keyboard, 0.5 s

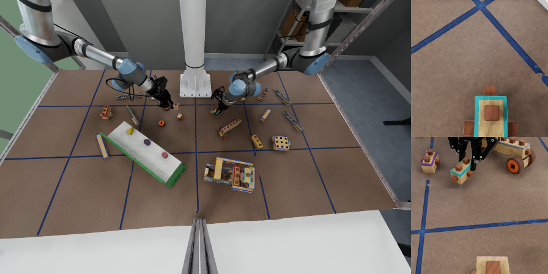R -188 672 533, 57 82 -9, -7 -6 -100, 31. L 123 766 551, -22 96 15, 56 0 83, 32. Camera 809, 4 91 42, 100 -5 0

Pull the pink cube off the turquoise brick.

R> x30 L> f7 x32
